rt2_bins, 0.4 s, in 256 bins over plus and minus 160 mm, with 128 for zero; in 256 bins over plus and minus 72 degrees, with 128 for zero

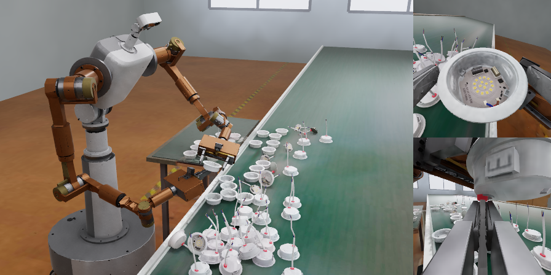R 454 -219 166, 56 80 24, 82 -58 3, 3. L 476 -217 202, 9 -98 -20, -97 -13 21, 84. Camera 991 -1671 874, -33 88 -34, 94 35 0

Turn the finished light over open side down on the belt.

0 128 128 128 128 128 128 253 123 160 134 128 128 128 0
